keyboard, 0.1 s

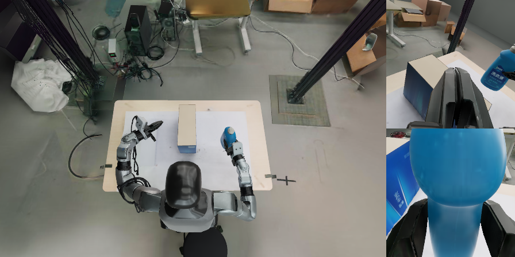R 207 1000 330, -28 23 93, 96 2 28, 44. L -141 880 374, 80 12 59, 60 -25 -76, 0. Camera 1191, 1 93 37, 100 -2 0

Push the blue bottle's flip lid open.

R> a10 r9 w4 q2 x44
